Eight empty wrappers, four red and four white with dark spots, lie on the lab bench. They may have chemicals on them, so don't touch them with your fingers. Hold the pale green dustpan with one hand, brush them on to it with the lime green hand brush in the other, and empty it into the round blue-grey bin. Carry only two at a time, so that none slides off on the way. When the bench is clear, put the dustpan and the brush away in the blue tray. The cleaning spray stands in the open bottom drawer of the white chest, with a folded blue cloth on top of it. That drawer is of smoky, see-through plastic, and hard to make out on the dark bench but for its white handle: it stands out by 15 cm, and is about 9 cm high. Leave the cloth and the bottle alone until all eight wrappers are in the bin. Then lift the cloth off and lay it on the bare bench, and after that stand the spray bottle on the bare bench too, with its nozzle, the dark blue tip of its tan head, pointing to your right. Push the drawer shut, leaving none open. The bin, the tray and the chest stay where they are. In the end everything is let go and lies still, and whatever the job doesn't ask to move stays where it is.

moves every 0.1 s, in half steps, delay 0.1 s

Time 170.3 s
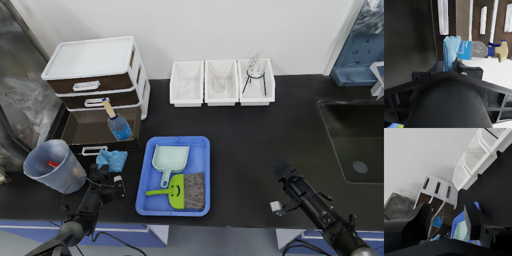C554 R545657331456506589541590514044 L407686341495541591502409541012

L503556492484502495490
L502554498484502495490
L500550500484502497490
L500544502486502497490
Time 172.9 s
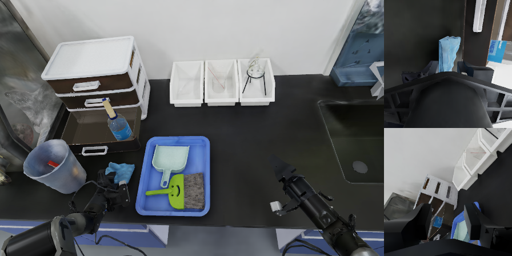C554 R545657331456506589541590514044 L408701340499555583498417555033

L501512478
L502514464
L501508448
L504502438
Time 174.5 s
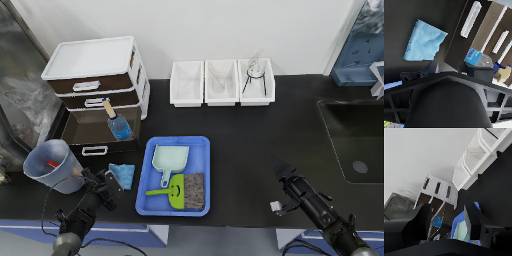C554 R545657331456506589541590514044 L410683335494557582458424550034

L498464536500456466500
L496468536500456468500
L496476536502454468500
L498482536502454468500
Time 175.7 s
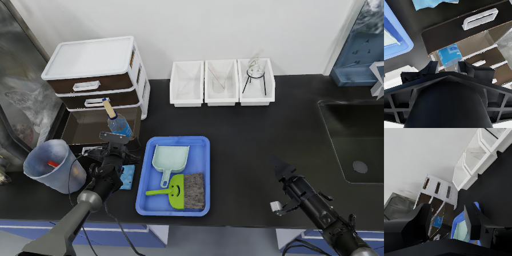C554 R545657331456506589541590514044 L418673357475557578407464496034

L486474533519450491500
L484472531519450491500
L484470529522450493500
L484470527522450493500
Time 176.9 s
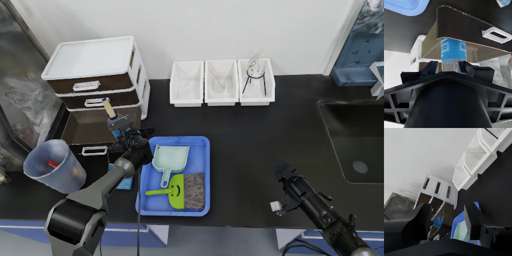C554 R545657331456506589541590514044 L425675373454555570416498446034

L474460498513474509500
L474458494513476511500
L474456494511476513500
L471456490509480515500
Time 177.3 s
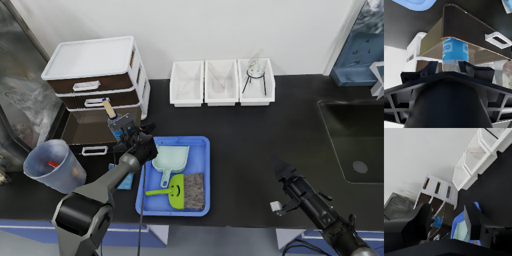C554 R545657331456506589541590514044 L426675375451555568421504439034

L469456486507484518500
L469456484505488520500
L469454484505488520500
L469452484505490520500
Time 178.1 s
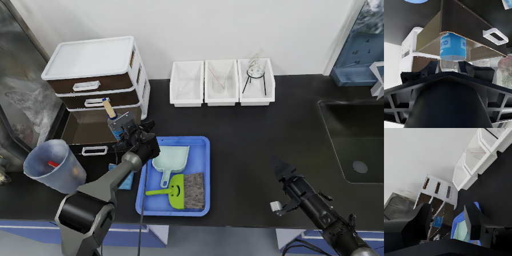C554 R545657331456506589541590514044 L424672375445550566424502435034

L487486491500494506500
L494496494
hold
hold
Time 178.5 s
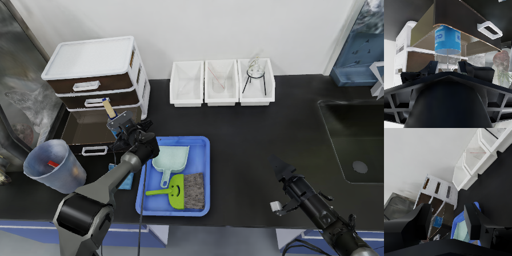C554 R545657331456506589541590514044 L423670374442549565426501433034

hold
L500500500500500500540
L500500500500500500540
L500500500500500500536
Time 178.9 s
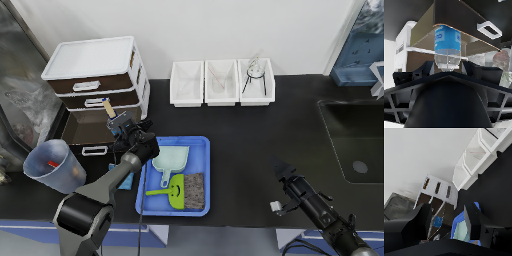C554 R545657331456506589541590514044 L423670374442549565426501433059

L500500500500500500517
L500500502500500500506
hold
hold
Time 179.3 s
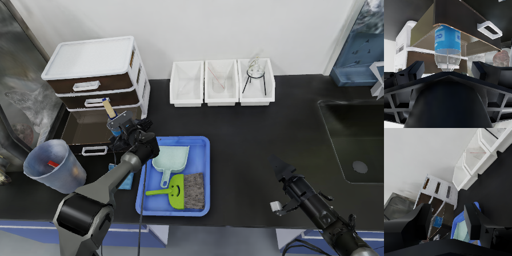C554 R545657331456506589541590514044 L423670374442549565426501433084

hold
L493508509
L485514515
L468526534
L455540551
L457540549
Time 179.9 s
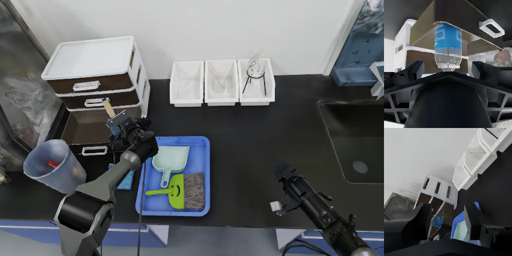C554 R545657331456506589541590514044 L419672378442548565426500433084

L461538545
L467532540
L468528536
L472524530
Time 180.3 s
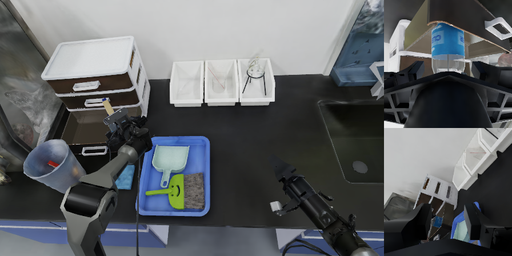C554 R545657331456506589541590514044 L414677384442549565425499434084

L477518524502500498500
L483514519
L485512515
L485510515
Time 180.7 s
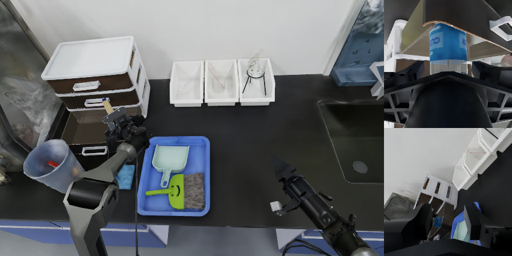C554 R545657331456506589541590514044 L411680387442548565425499434084

L485510513
L483510513
L483510513
L487506511
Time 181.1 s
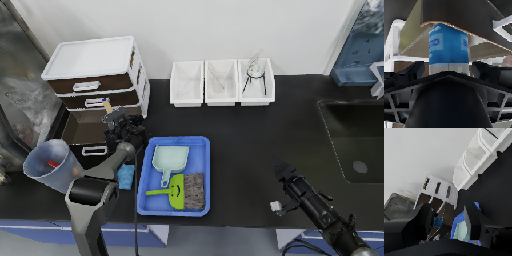C554 R545657331456506589541590514044 L409681389442548565425499434084

L490504507
L494500502
L494500502
L494500502
L494500502
L494500500
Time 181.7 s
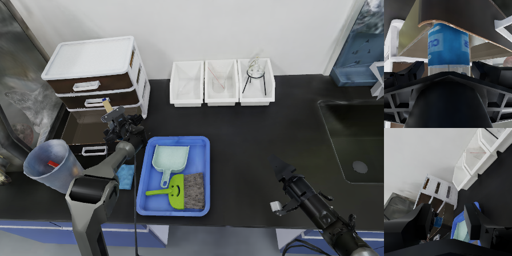C554 R545657331456506589541590514044 L409682390442548566425499434084

hold
hold
hold
hold
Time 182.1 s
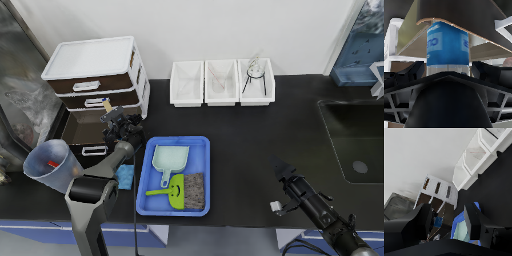C554 R545657331456506589541590514044 L408682390442548566425500434084

L502500500502500500460
L502500500502500500460
L502500500500500500460
L500502498500500500460
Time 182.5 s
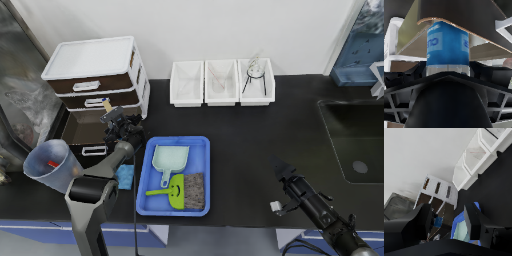C554 R545657331456506589541590514044 L408682390442548566425501433069

L500500500500502500460
L500500500500500500460
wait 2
L500494498
L500488500
L500460500
L500434500
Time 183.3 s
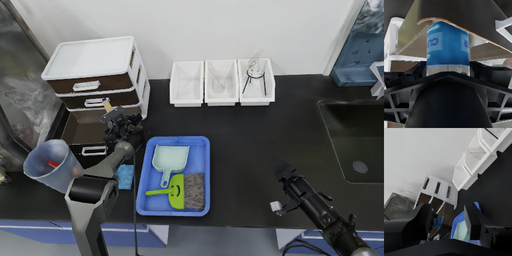C554 R545657331456506589541590514044 L408682390442549566425501434069

L500390500
L496350500506500504490
L502332500506504504490
L508334497506508504490
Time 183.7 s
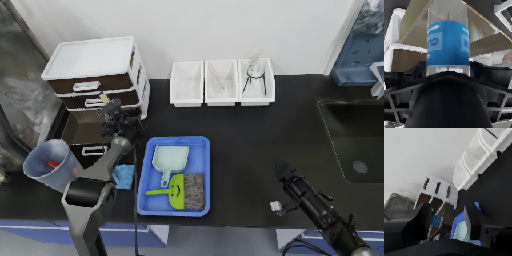C554 R545657331456506589541590514044 L409671391443551564426500433069

L530368500502520502490
L548396503500530500490
L573426507500542498490
L593444514502552498490
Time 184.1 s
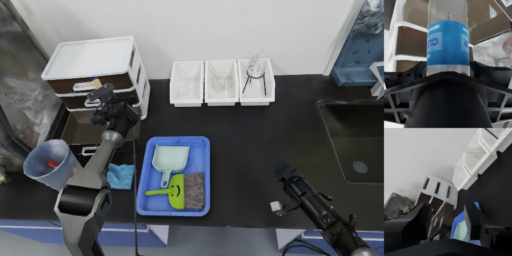C554 R545657331456506589541590514044 L412655389448555565421497439069

L579452517508542499490
L589456518510546499490
L599460518510550497490
L585458516510544497490
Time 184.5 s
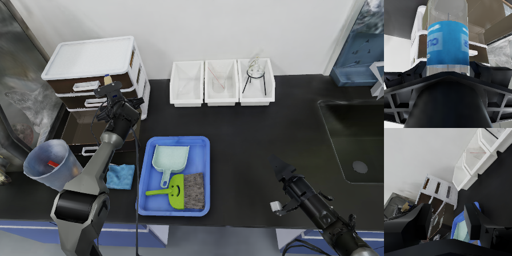C554 R545657331456506589541590514044 L422654389461559571411496455069

L595456518512548495490
L603454515514552495490
L589454516516546495490
L599452516518548493490
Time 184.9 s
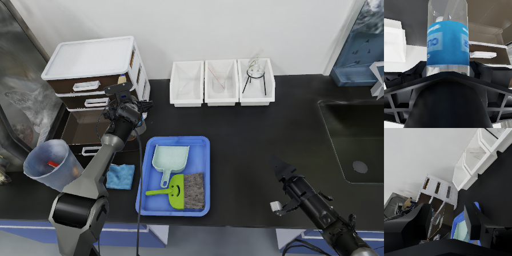C554 R545657331456506589541590514044 L431656388474562574405495470069

L609450515517552491490
L597446514519546491490
L605444513521546491490
L611444511521548489490
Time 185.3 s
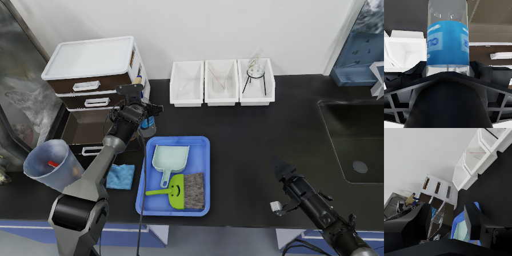C554 R545657331456506589541590514044 L441658388489566575401495490069

L599440514523544488490
L607438511525546486490
L613438511527546484490
L599436514527540484490
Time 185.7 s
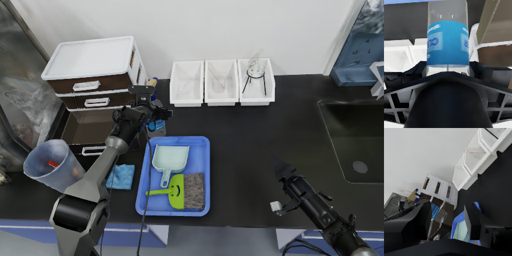C554 R545657331456506589541590514044 L454659386507569572401497513069

L605436511527540482490
L609440513527542482490
L597438516529536482490
L601438515529536480490
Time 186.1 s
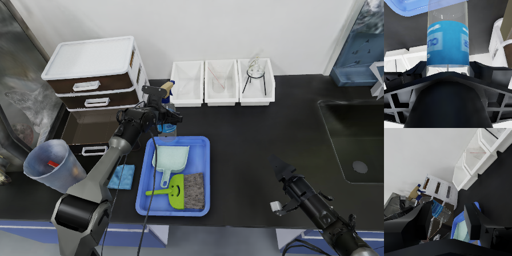C554 R545657331456506589541590514044 L466661383523570567406498534069

L607436515529536478490
L593432518529530478490
L597434516526532476490
L601438511524534474490
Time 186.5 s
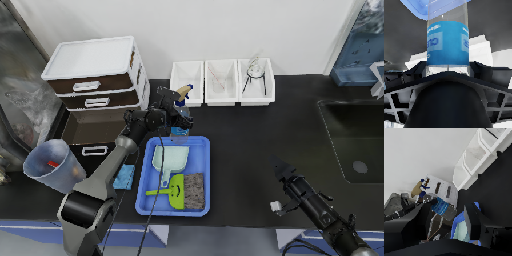C554 R545657331456506589541590514044 L478663381538569562415500552069

L587438512524528474490
L593440508524528474490
L599440506522530472490
L585436508522524472490
